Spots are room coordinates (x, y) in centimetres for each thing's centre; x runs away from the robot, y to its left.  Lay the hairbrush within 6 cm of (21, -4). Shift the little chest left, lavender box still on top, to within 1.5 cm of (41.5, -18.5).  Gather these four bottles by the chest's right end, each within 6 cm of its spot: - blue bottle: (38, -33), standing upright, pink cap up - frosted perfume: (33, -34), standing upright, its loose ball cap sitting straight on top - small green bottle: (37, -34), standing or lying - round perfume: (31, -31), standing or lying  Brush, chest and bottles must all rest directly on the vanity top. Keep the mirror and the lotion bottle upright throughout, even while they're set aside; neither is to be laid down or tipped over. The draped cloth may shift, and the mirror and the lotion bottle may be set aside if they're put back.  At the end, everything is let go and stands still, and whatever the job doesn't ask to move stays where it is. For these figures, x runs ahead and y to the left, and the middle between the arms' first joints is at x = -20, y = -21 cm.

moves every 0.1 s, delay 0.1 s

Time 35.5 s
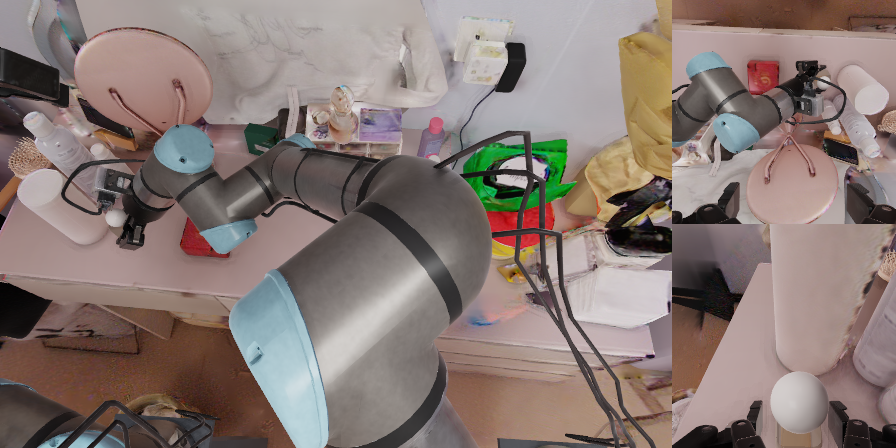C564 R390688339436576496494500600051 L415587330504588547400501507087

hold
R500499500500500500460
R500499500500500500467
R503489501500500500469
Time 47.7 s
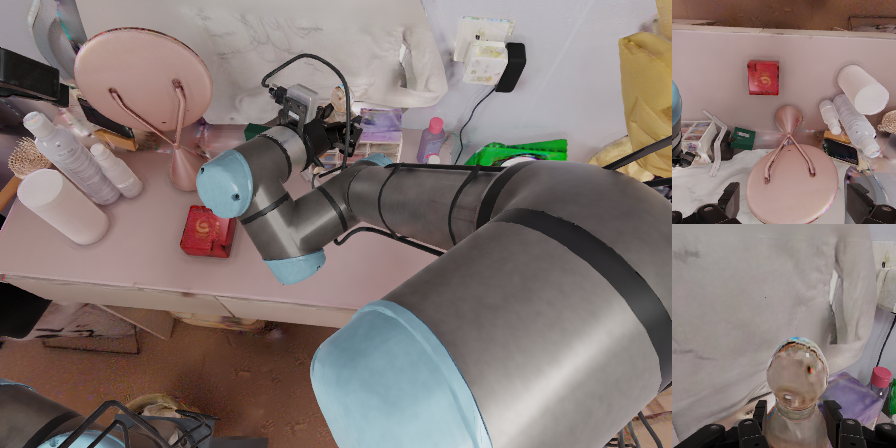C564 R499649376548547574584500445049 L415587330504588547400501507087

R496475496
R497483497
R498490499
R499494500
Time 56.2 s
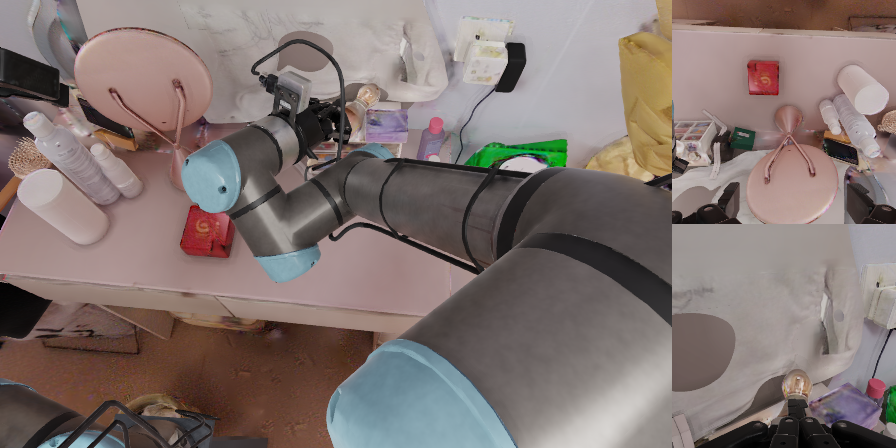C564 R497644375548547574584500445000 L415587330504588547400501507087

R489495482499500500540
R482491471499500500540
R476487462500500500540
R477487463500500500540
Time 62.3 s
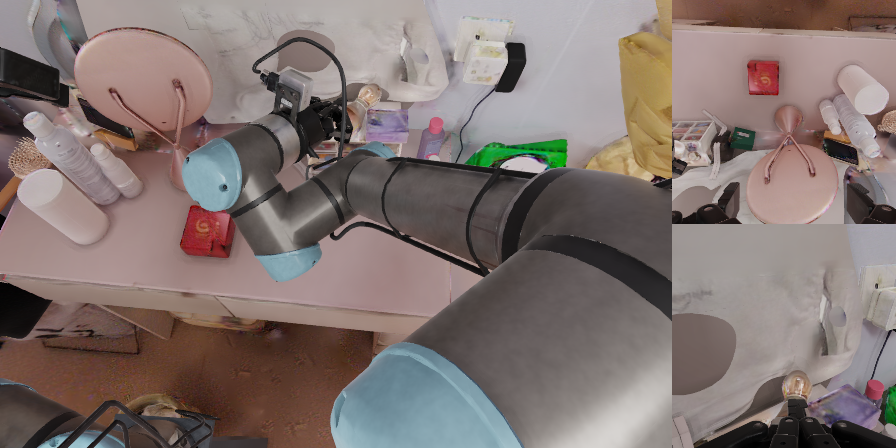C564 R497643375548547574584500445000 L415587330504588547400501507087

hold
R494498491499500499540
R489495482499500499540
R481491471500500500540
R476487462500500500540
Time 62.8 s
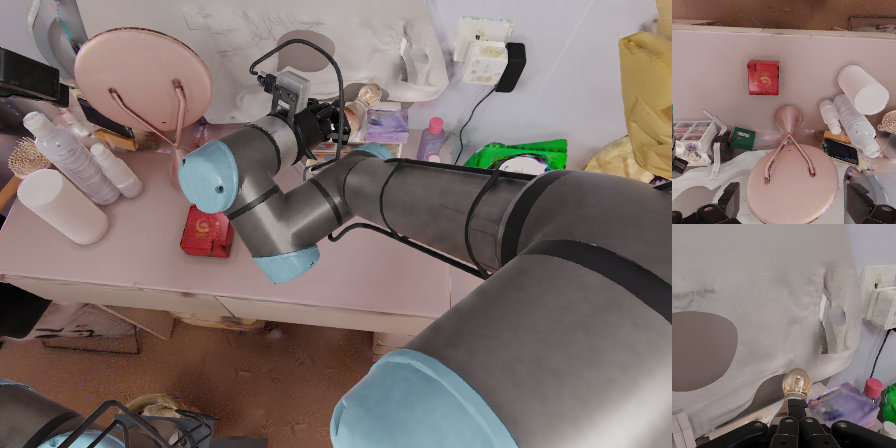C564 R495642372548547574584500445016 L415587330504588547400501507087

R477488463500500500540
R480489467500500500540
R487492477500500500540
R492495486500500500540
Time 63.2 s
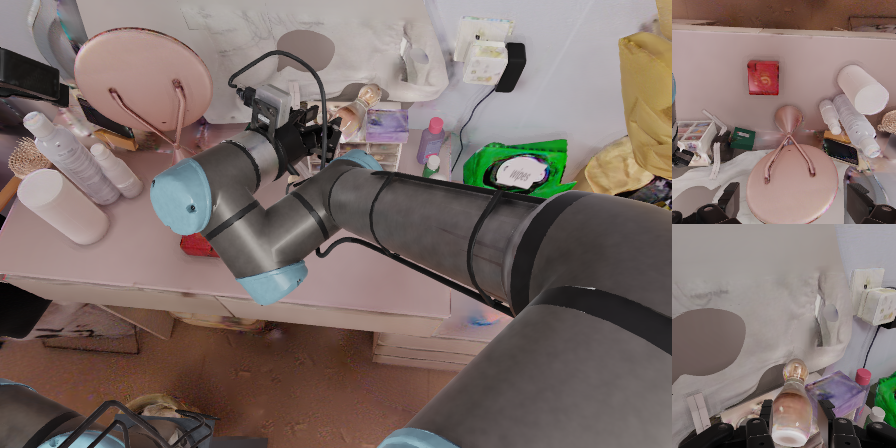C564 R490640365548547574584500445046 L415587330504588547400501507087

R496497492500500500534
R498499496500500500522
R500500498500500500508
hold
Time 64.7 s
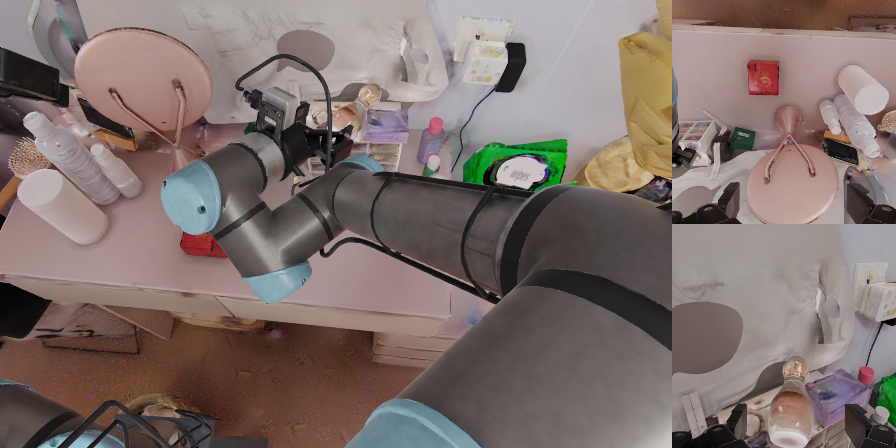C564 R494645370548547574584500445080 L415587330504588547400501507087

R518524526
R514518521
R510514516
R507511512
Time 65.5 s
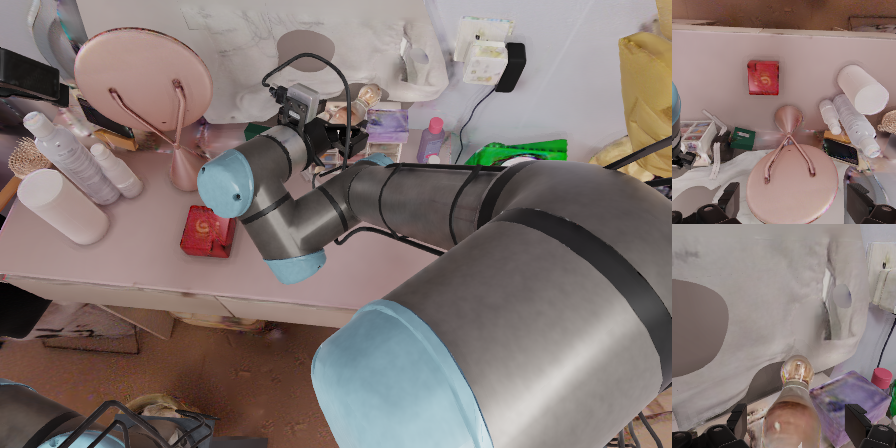C564 R499652377548547574584500445080 L415587330504588547400501507087

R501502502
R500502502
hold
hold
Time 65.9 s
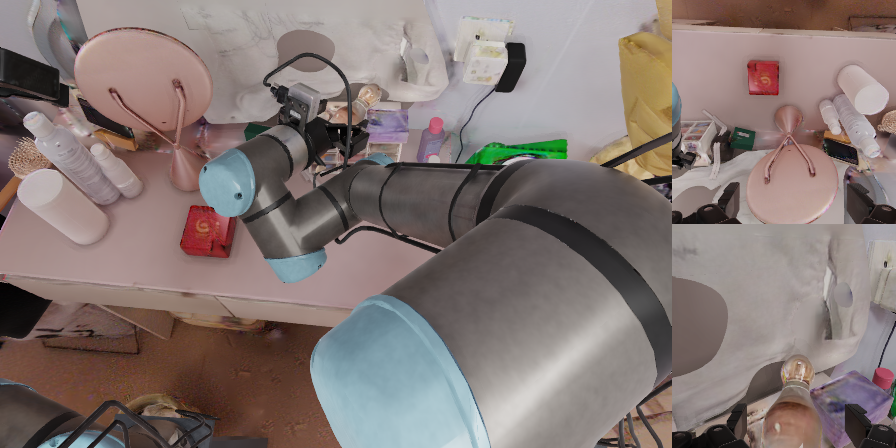C564 R499652378548547574584500445080 L415587330504588547400501507087

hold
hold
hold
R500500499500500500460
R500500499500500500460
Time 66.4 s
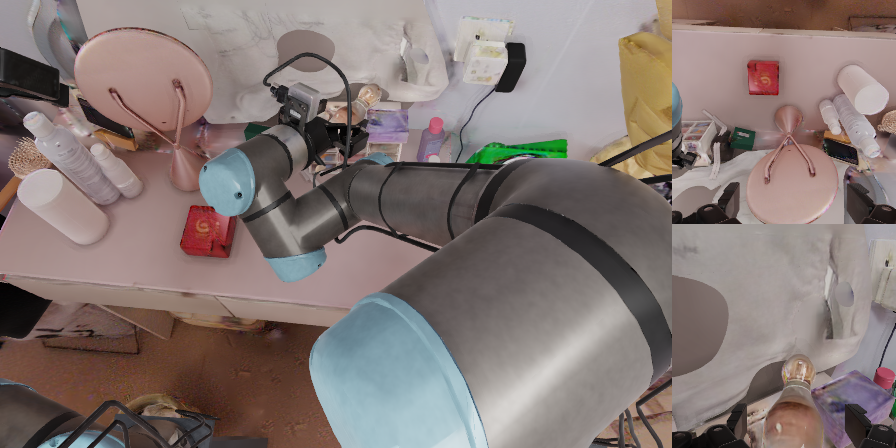C564 R499652378548547574584500445080 L415587330504588547400501507087

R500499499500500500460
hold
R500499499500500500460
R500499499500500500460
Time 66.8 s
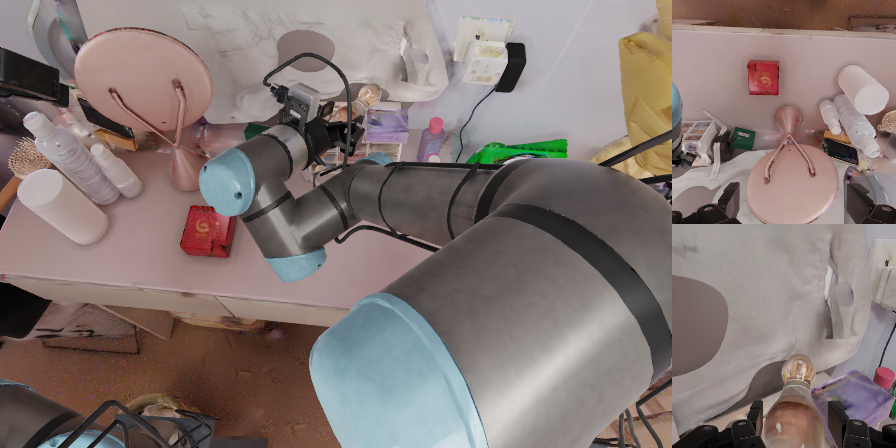C564 R499652378548547574584500445041 L415587330504588547400501507087

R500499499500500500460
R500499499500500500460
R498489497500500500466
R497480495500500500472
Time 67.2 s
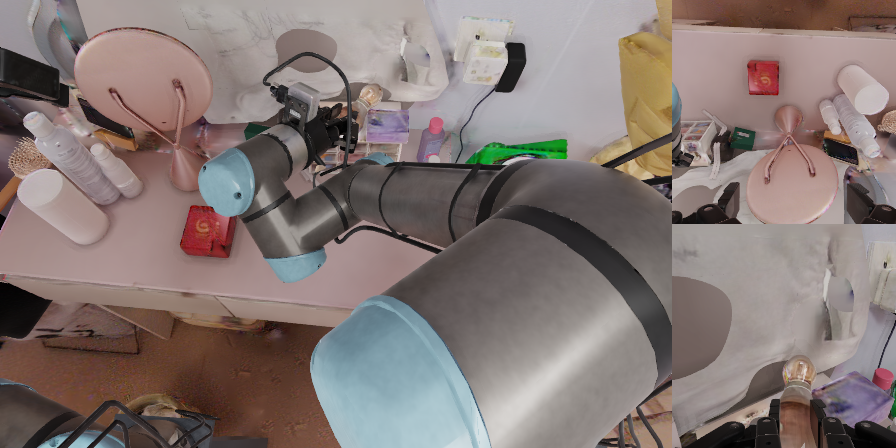C564 R499651378548547574584500445024 L415587330504588547400501507087

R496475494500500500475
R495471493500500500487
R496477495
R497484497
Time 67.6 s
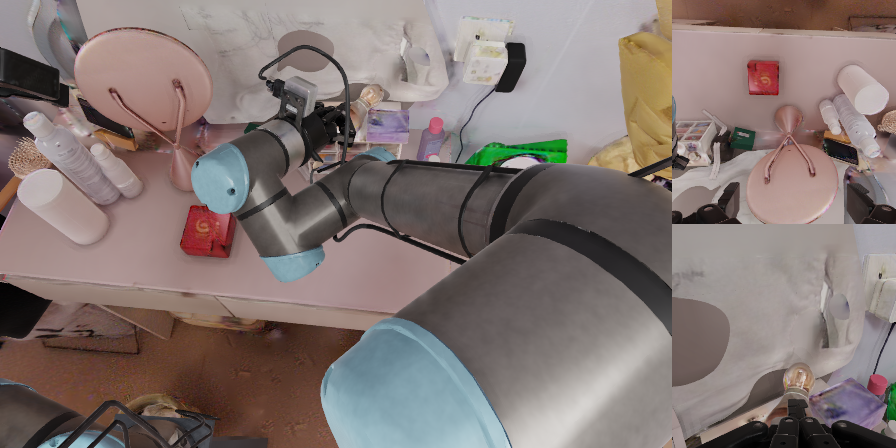C564 R498645376548547574584500445000 L415587330504588547400501507087

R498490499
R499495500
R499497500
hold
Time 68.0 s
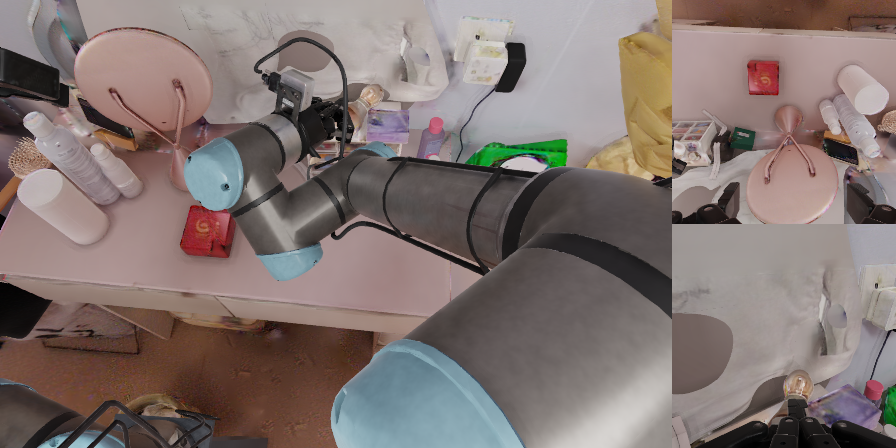C564 R498643376548547574584500445000 L415587330504588547400501507087

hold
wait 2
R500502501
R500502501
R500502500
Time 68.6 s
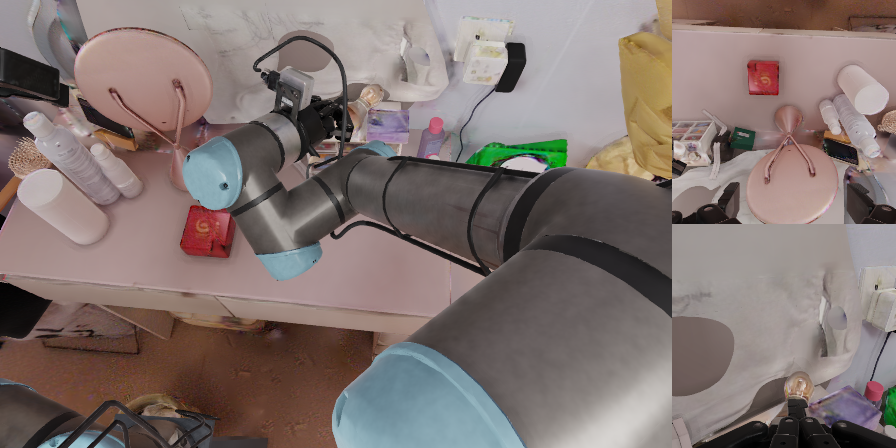C564 R498643376548547574584500445000 L415587330504588547400501507087

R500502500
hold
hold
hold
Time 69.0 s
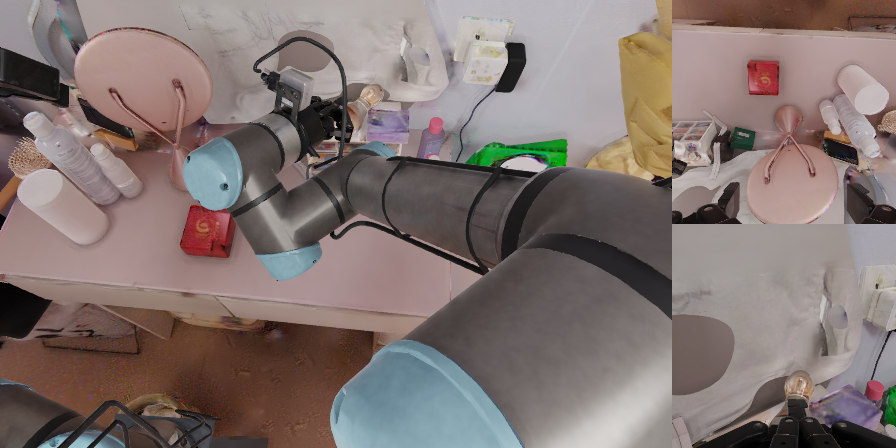C564 R498643376548547574584500445000 L415587330504588547400501507087

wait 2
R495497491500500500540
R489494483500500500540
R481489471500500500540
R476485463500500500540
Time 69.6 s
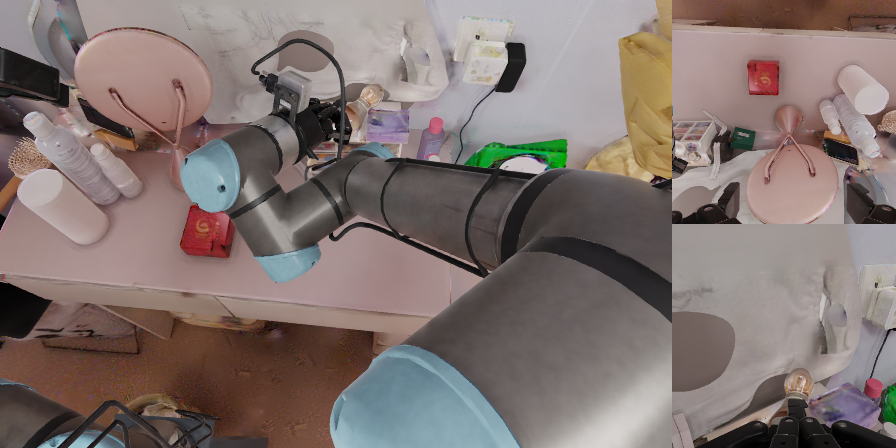C564 R496643373548547574584500445009 L415587330504588547400501507087

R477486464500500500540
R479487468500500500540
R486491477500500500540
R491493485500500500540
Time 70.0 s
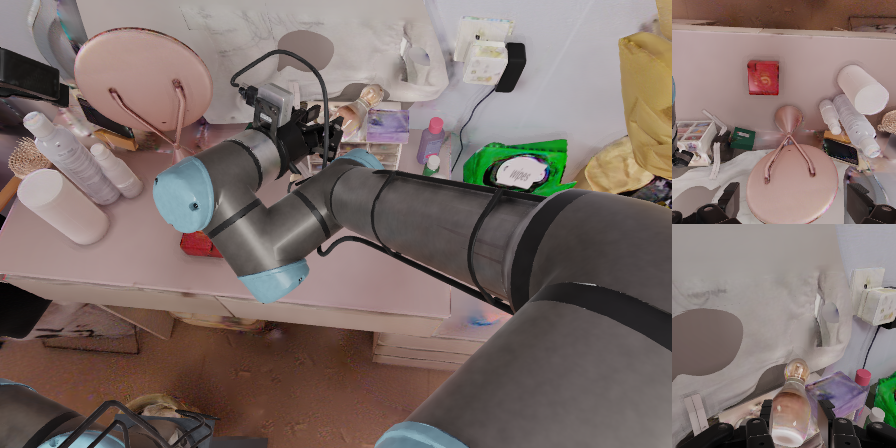C564 R491640365548547574584499445046 L415587330504588547400501507087

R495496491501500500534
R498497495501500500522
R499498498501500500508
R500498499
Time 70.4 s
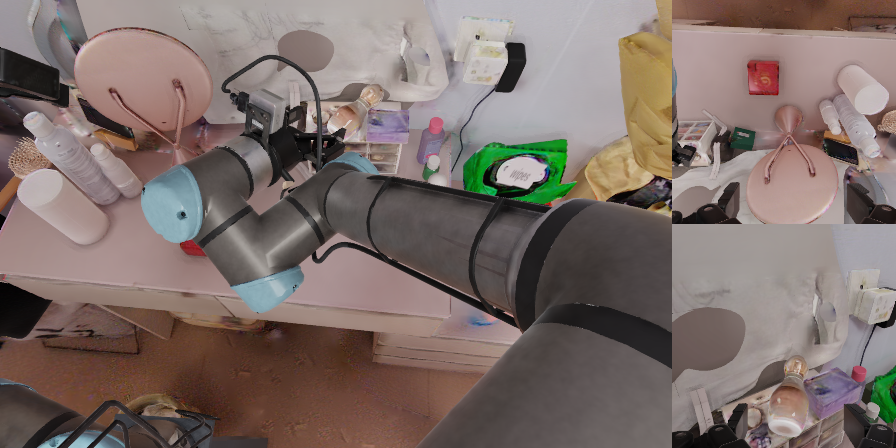C564 R490640363549547574584499445080 L415587330504588547400501507087

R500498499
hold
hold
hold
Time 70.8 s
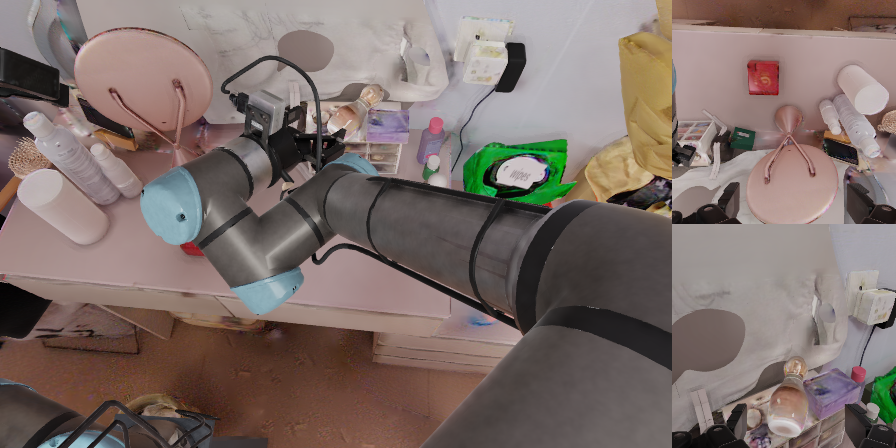C564 R490639363549547574584500445080 L415587330504588547400501507087

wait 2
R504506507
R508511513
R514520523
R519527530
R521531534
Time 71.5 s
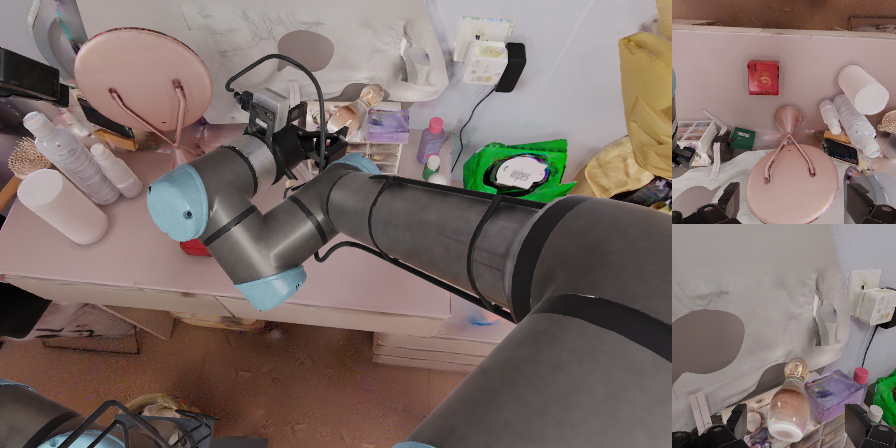C564 R492642367548547574584500445080 L415587330504588547400501507087

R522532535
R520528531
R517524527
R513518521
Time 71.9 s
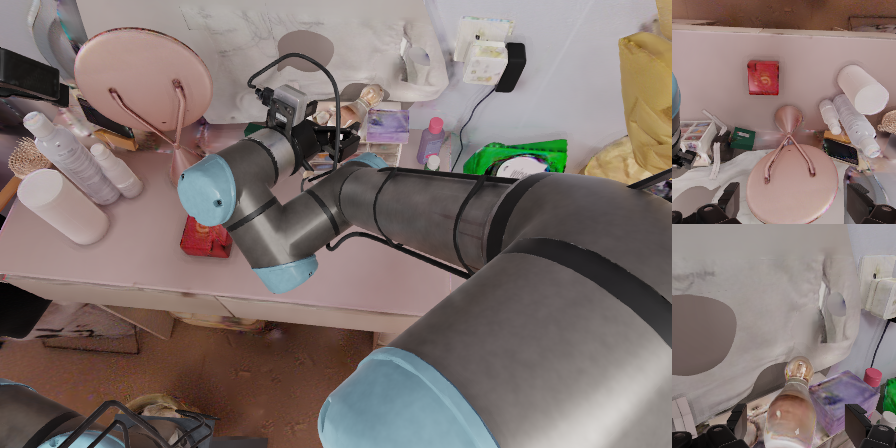C564 R497649375548547574584500445080 L415587330504588547400501507087

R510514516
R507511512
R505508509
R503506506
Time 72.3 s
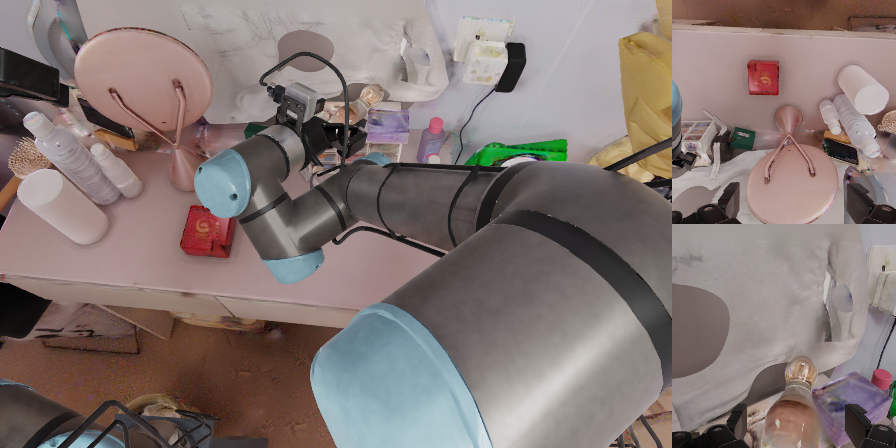C564 R499651378548547574584500445080 L415587330504588547400501507087

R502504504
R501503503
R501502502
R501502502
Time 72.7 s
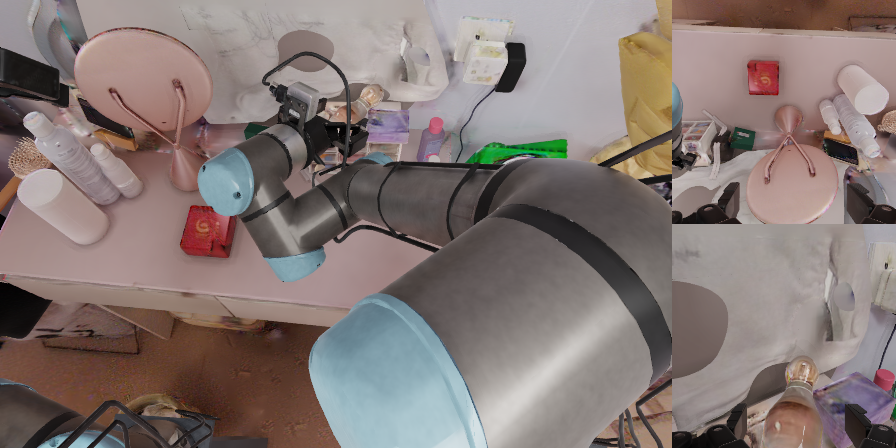C564 R499652378548547574584500445080 L415587330504588547400501507087

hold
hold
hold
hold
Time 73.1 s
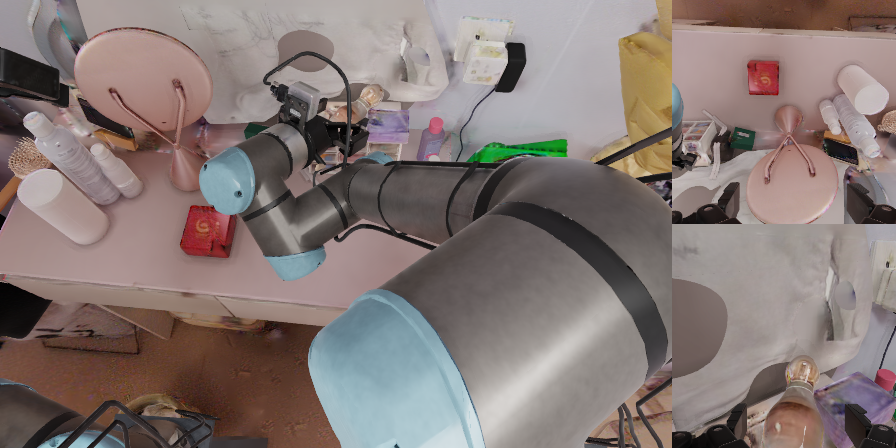C564 R499652379549547574584500445080 L415587330504588547400501507087

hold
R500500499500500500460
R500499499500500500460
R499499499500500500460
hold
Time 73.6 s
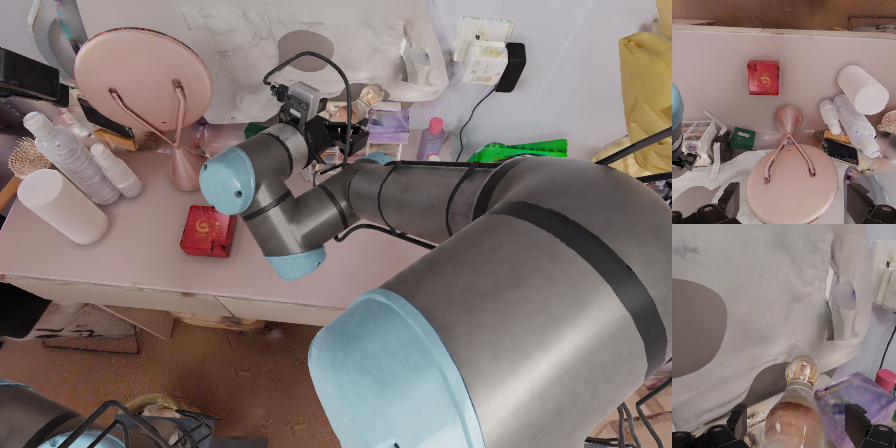C564 R499652379549547574584500445063 L415587330504588547400501507087

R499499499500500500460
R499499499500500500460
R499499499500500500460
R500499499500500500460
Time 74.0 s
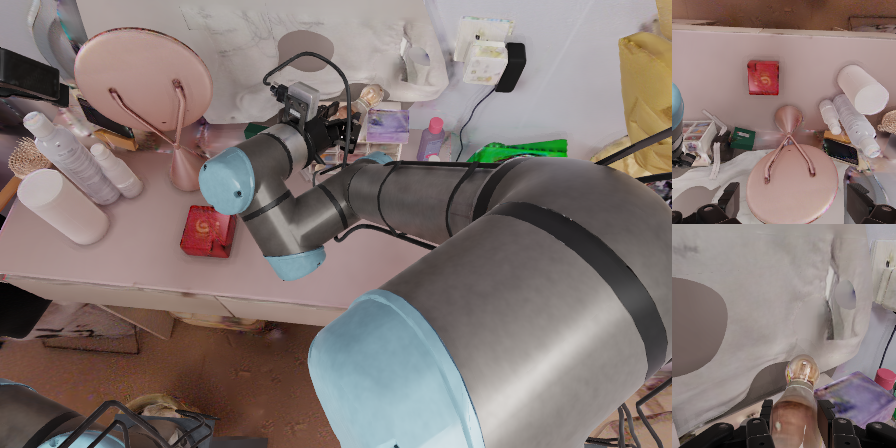C564 R499652379549547574584500445034 L415587330504588547400501507087

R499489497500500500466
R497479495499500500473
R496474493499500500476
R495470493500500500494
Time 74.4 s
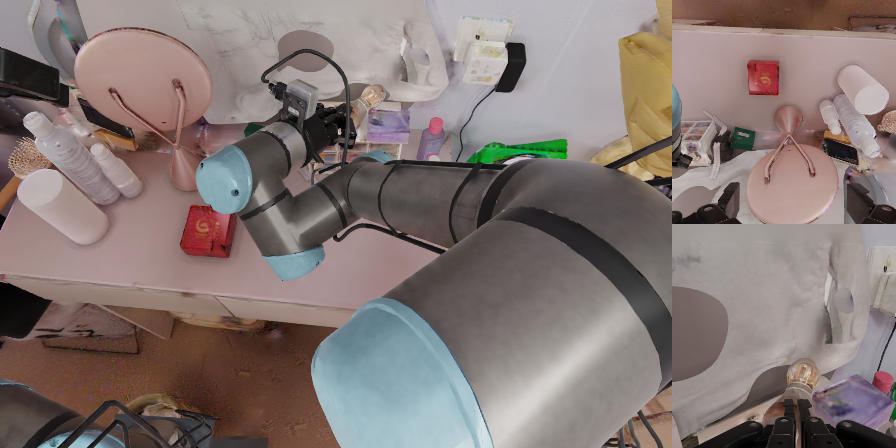C564 R499649378549547574584499445000 L415587330504588547400501507087

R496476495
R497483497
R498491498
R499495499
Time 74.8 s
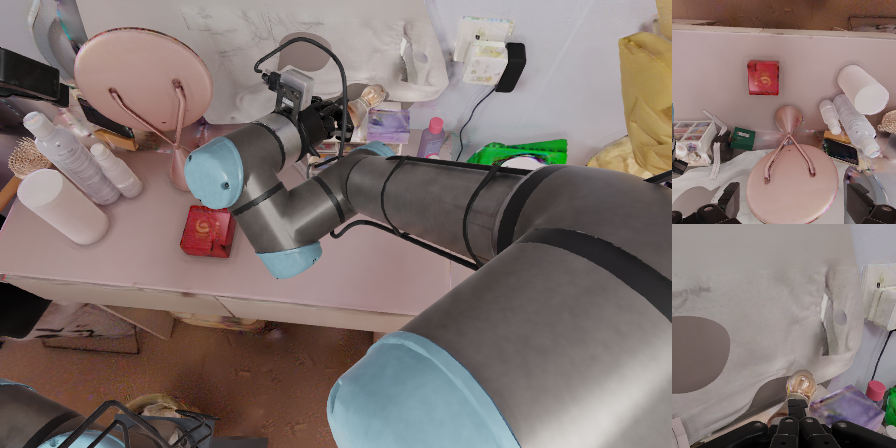C564 R498643376549547574584500445000 L415587330504588547400501507087

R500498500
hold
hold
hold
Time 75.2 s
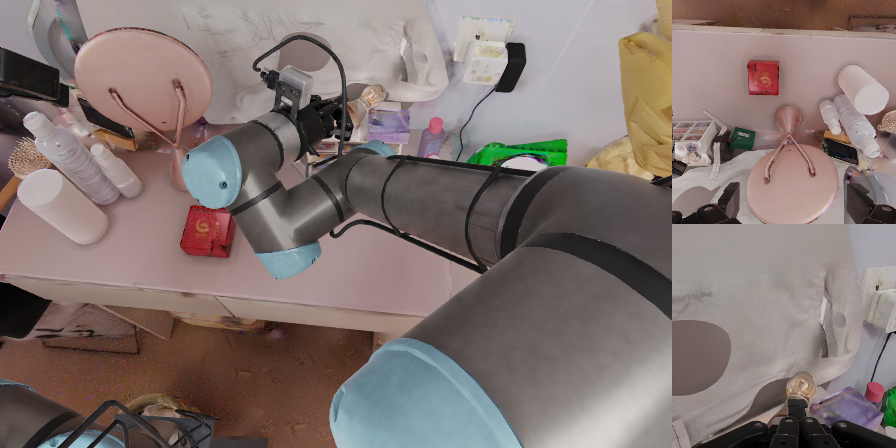C564 R498643376549547574584500445000 L415587330504588547400501507087

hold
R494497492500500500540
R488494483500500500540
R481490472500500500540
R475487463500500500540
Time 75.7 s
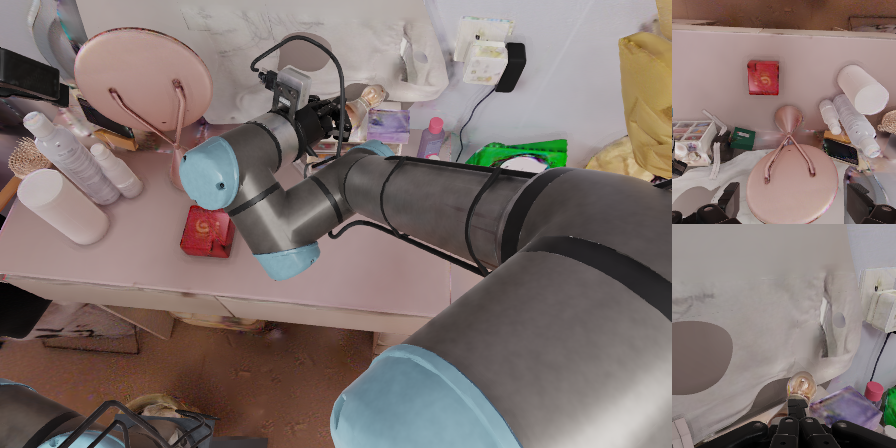C564 R495641373549547574584500445016 L415587330504588547400501507087

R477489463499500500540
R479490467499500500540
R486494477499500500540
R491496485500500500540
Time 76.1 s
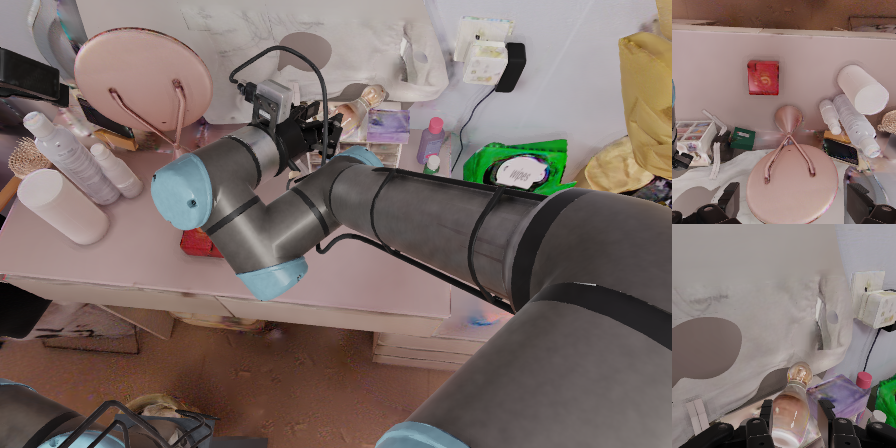C564 R490639365549547574584500445052 L415587330504588547400501507087

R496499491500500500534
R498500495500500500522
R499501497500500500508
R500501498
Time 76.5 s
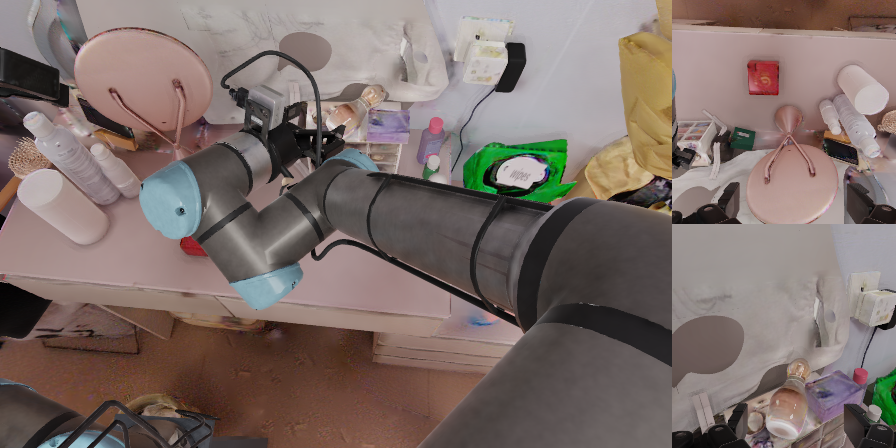C564 R489638364548547574584500445080 L415587330504588547400501507087

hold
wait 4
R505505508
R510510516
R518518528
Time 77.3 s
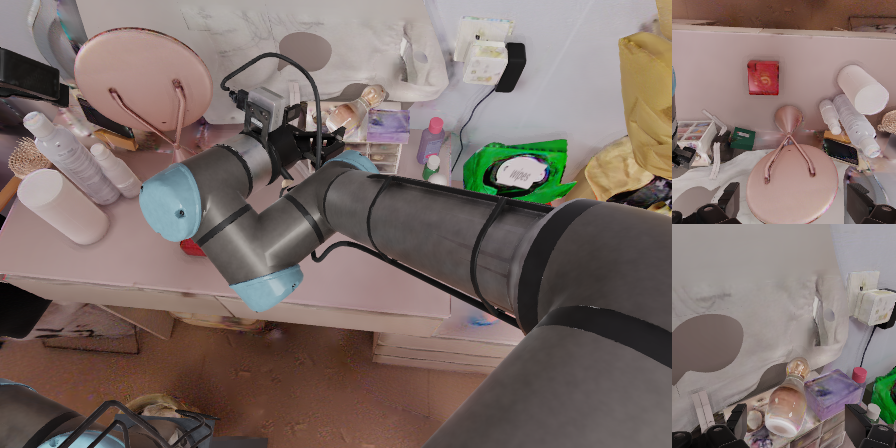C564 R490639365548547574584500445080 L415587330504588547400501507087

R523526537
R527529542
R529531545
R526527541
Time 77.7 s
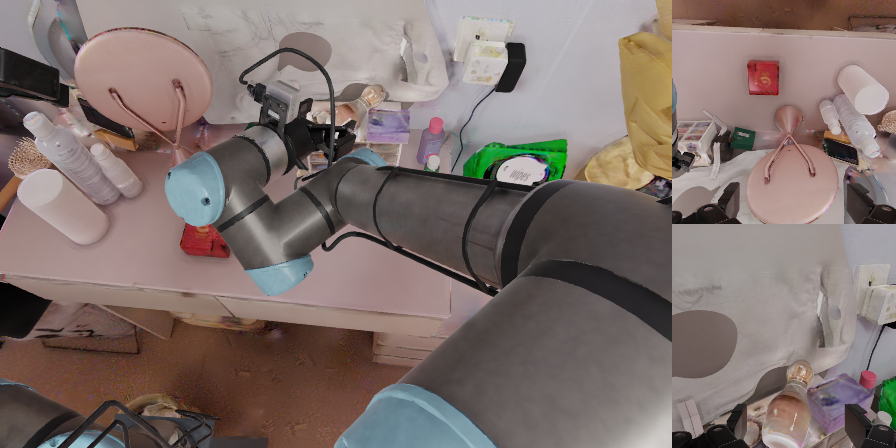C564 R496645374548547574584500445080 L415587330504588547400501507087

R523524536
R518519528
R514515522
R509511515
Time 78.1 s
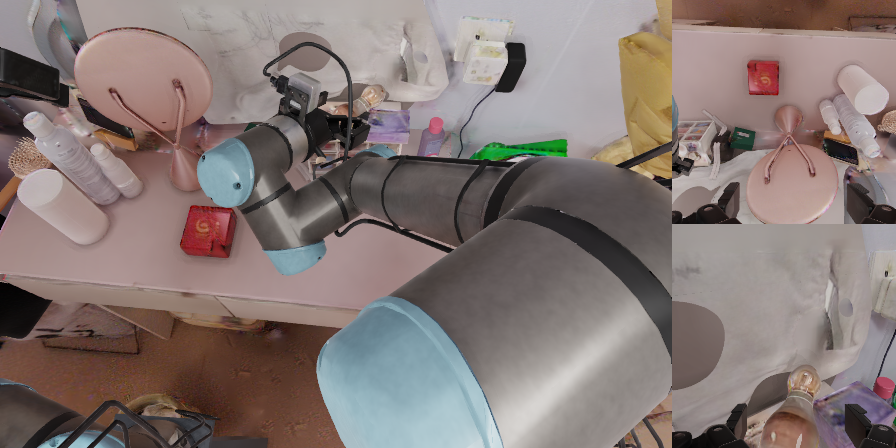C564 R501650381548547574584500445080 L415587330504588547400501507087

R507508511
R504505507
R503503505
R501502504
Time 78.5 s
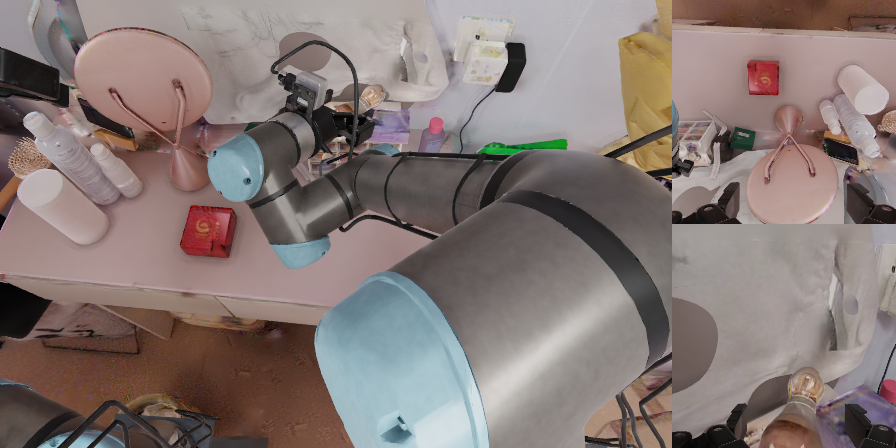C564 R502651383548547574584500445080 L415587330504588547400501507087

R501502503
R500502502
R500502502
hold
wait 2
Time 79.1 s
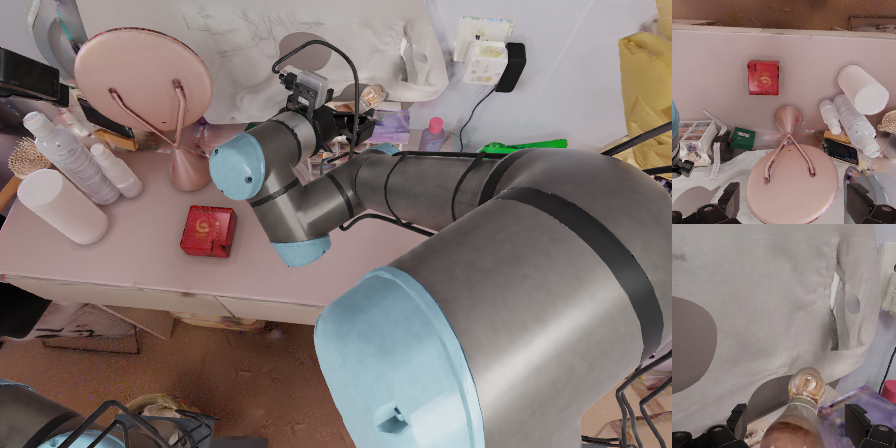C564 R502652384548547574584500445080 L415587330504588547400501507087

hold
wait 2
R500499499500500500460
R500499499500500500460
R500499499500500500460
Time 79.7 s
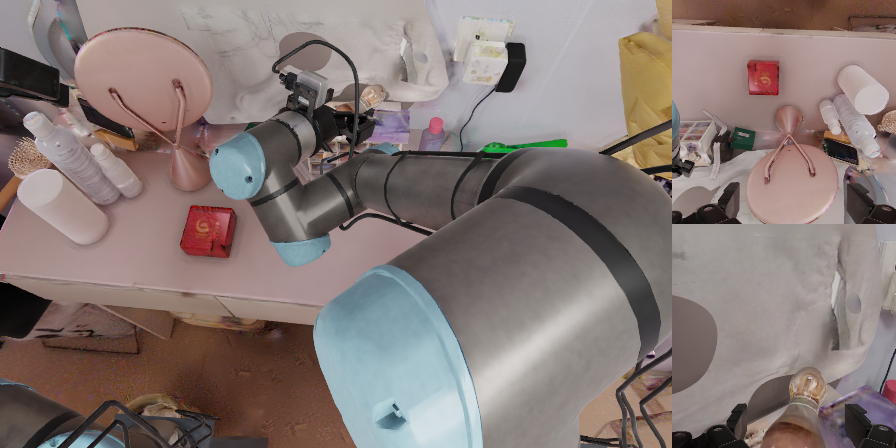C564 R502652384548547574584500445080 L415587330504588547400501507087

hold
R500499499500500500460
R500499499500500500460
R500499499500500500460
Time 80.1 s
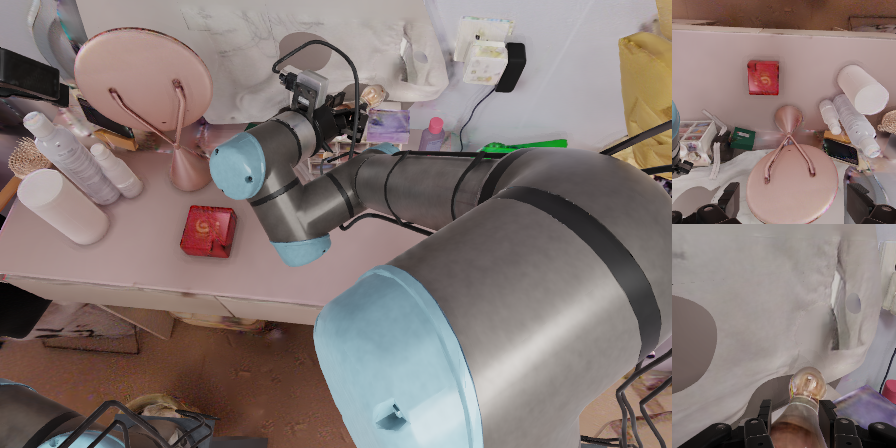C564 R502652384548547574584500445040 L415587330504588547400501507087

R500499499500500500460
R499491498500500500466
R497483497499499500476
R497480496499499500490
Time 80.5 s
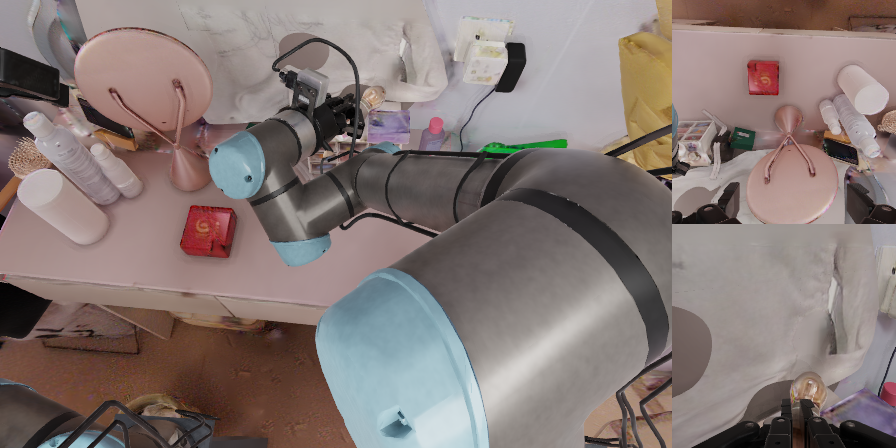C564 R502650383549547574584500445000 L415587330504588547400501507087

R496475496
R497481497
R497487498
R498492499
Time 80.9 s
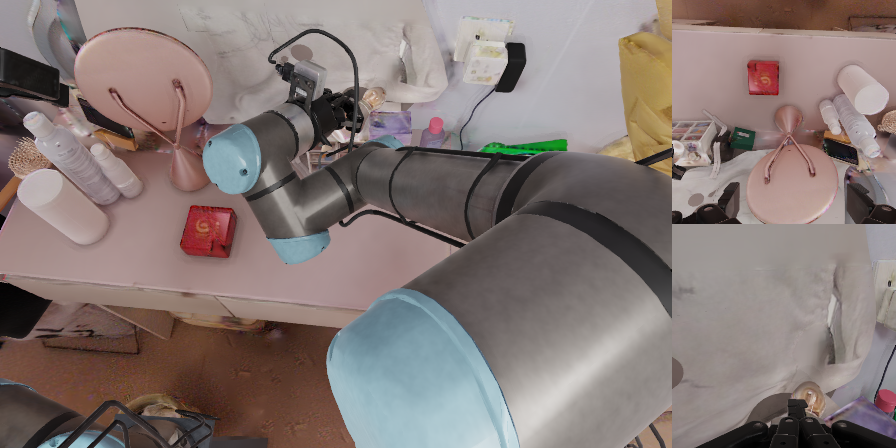C564 R502645382548547574584500445000 L415587330504588547400501507087

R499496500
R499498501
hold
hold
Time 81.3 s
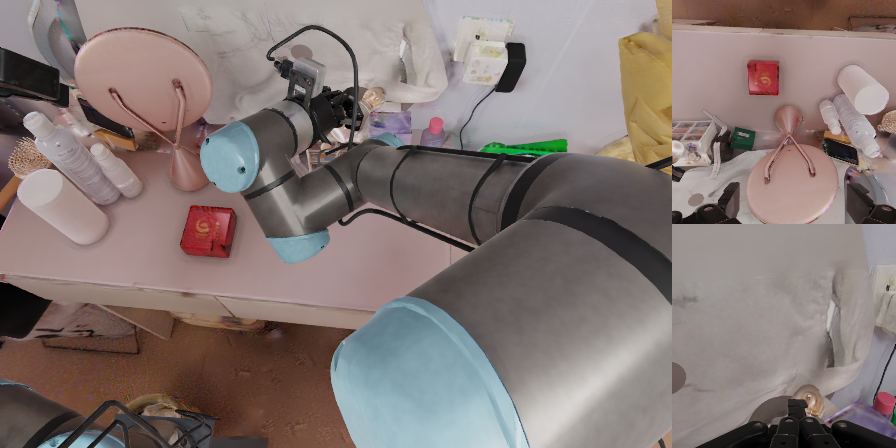C564 R501644382548547574584500445000 L415587330504588547400501507087

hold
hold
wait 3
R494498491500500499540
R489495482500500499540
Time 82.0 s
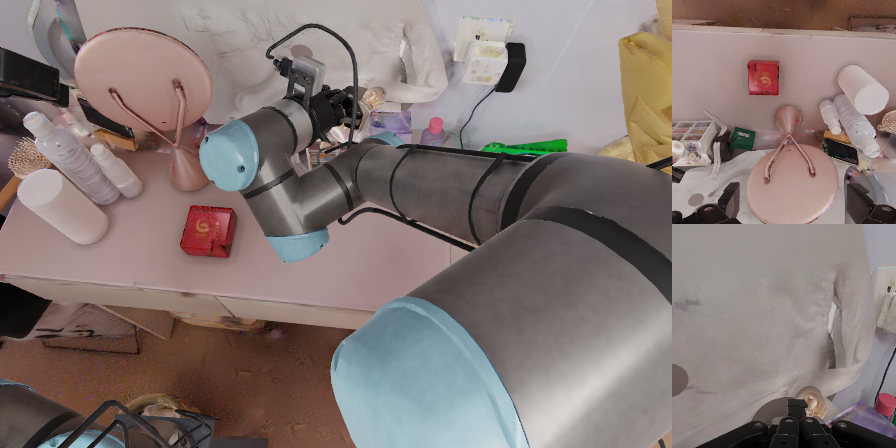C564 R501644382548547574584500446000 L415587330504588547400501507087

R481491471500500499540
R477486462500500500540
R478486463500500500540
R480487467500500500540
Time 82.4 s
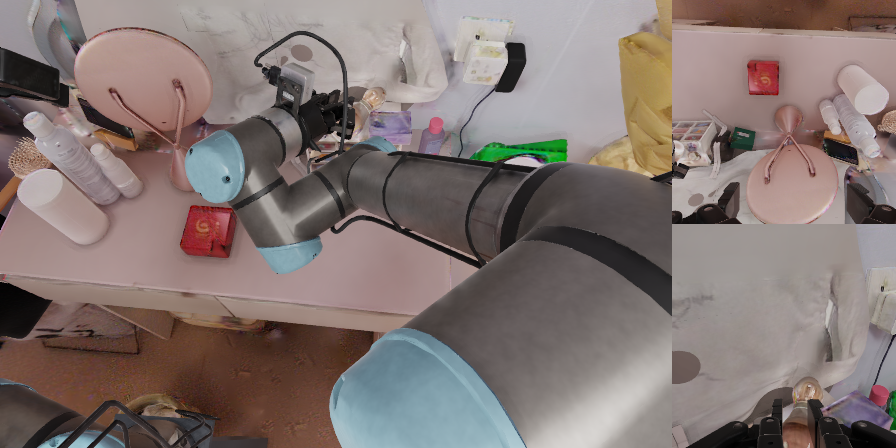C564 R496642375548547574584500446037 L415587330504588547400501507087

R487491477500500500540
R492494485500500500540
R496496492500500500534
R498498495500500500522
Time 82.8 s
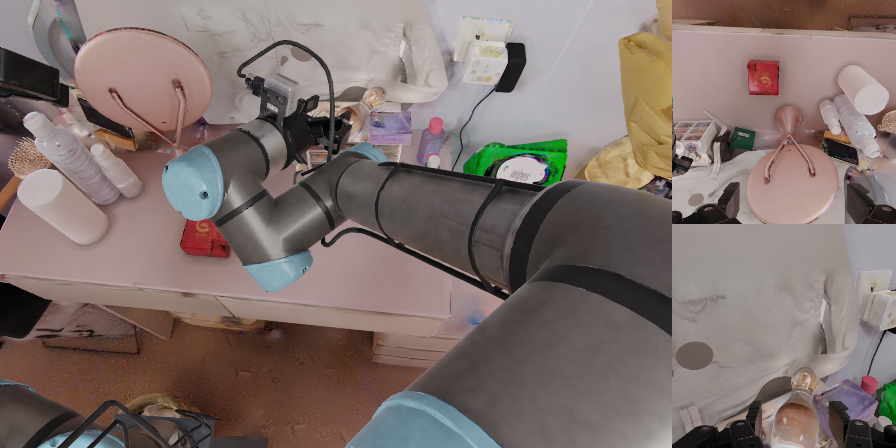C564 R493640370548547574584499446072 L415587330504588547400501507087

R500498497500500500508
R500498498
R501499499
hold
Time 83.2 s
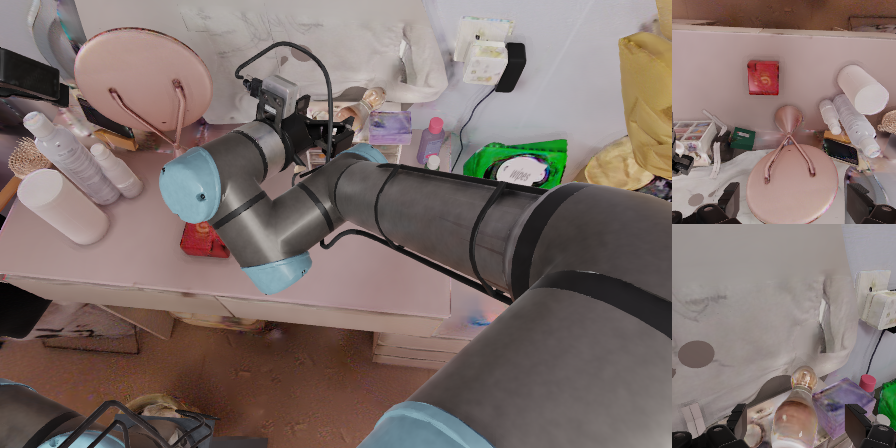C564 R493640370548547574584499446080 L415587330504588547400501507087

hold
hold
R501501501498502504488
R501502501497504508488
R502505502492508517488
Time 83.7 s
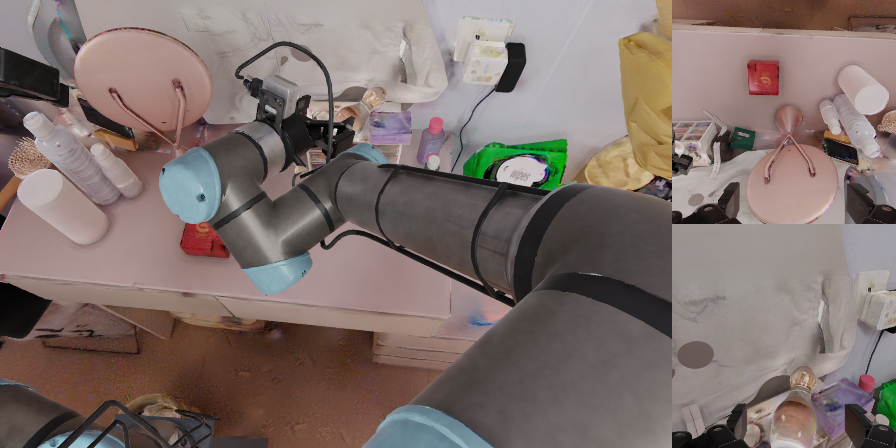C564 R493640369548549573584500445080 L415587330504588547400501507087

R504506504488512525490
R505508505484516533495
R506509505481519539500
R506509504480520540500
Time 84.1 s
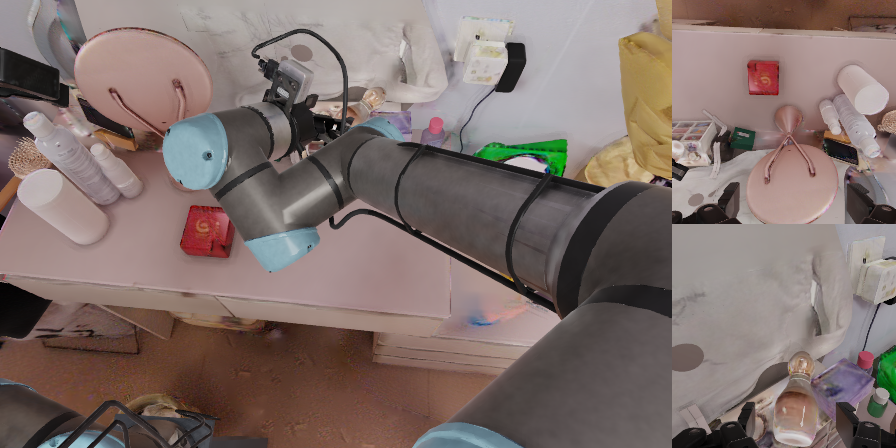C564 R494643371540569560575513435068 L415587330504588547400501507087

R505509503480519539500
R504507503483517534500
R503506503485514529500
R502503503489511522500
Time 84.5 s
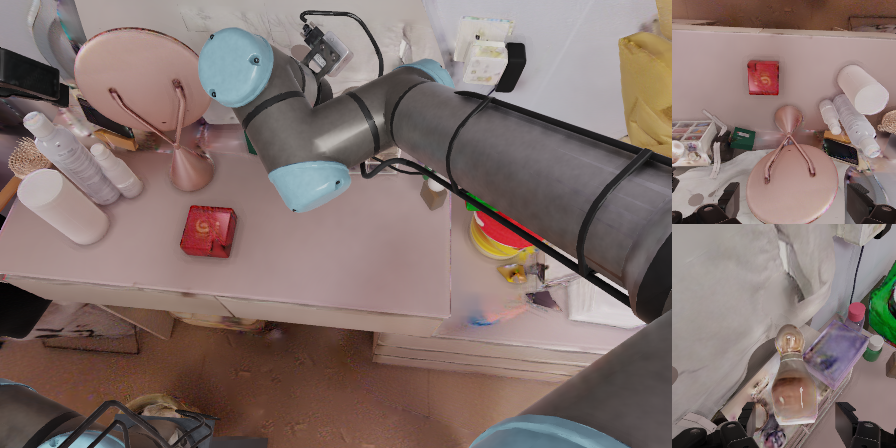C564 R495645371527585545561522423067 L415587330504588547400501507087

R501502502492508516500
R501501502495505511500
R501500501497503506500
R500500501499502504500
